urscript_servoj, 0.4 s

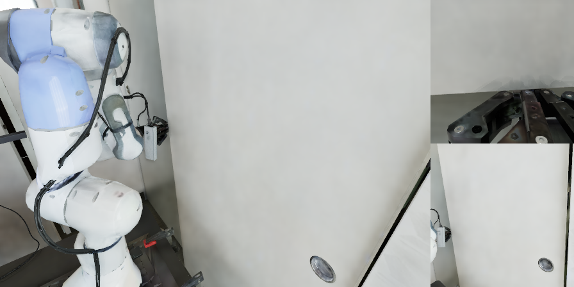R joints 39 6 26 -150 -124 109 67, 394 400 223, 97 22 -12, -12 -2 -99, 0. Camera 8 -481 737, 48 69 -54, 82 -57 0
servoj([0.6727, 0.1038, 0.4458, -2.6199, -2.1721, 1.9082, 1.1737])
rq_move(255)

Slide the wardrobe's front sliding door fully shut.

servoj([0.7234, -0.0023, 0.5232, -2.6440, -2.0077, 1.9292, 1.0927])
rq_move(135)
